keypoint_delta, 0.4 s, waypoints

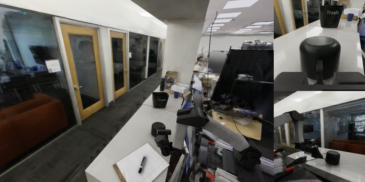R 199 688 644, 2 21 98, 100 -2 -2, 10. Camera 728, 1 39 92, 100 -2 0

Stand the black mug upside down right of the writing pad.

R504517492512501499492502499
